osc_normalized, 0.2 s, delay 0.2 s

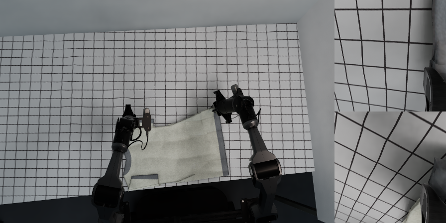R 444 -145 85, 8 36 -93, -91 -35 -21, 12. L 405 221 91, 22 2 -98, -98 0 -22, 12. Camera 240 65 1461, 14 0 -99, -4 -100 0

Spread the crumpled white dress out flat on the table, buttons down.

[-0.089, -0.018, 0.236, 0.015, -0.157, -0.021, 1.00, -0.078, 0.000, 0.246, 0.024, -0.165, -0.007, 1.00]
